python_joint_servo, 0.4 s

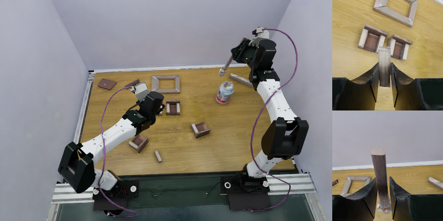R joints -3 94 88 1 -13 17, 530 -281 358, 98 18 -12, 14 -94 -30, 17. L joints -43 80 61 -18 -36 -47, 347 108 204, 87 2 -50, 21 -91 35, 17. Camera -171 49 970, 53 0 -85, -4 -100 -2
right.servo_j([-0.047, 1.649, 1.536, 0.013, -0.235, 0.290])
right.gripper.move(0.017)
left.servo_j([-0.745, 1.396, 1.057, -0.314, -0.634, -0.821])
left.gripper.move(0.017)

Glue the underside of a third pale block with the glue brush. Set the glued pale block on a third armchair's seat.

right.servo_j([0.003, 1.570, 1.224, 0.318, -0.041, 0.013])
right.gripper.move(0.000)
left.servo_j([-0.712, 1.540, 1.254, -0.837, -0.676, -1.206])
left.gripper.move(0.000)
